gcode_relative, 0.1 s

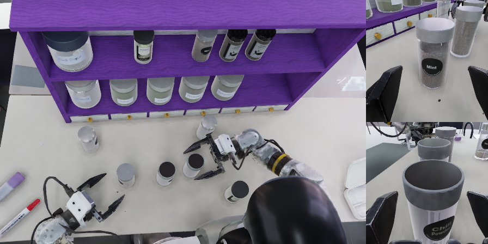R 226 40 56, -28 94 -19, 96 29 0, 70. L 183 252 61, 60 -79 -14, -80 -60 0, 68. Camera 13 201 859, 38 -17 -91, -12 -98 13

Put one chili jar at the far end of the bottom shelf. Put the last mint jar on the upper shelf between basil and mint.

T1 G91 G1 X-0.1 Y0.3 Z0.1 A0.0 B0.0 C0.0 S70.5
T2 G91 G1 X4.9 Y-6.3 Z-2.1 A0.0 B0.0 C0.0 S65.4
